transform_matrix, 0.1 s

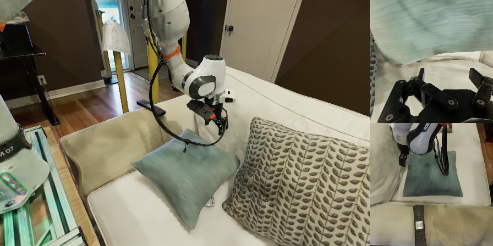R 685 -69 348, 17 -1 -99, 9 100 0, 84. Camera 114 -491 843, 56 61 -56, 76 -65 5
matrix: -0.982 0.086 0.171 0.685 0.084 0.996 -0.015 -0.069 -0.172 0.000 -0.985 0.348; gripper: 0.084

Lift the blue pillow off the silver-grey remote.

matrix: -0.981 0.083 0.173 0.687 0.082 0.997 -0.015 -0.069 -0.173 0.000 -0.985 0.346
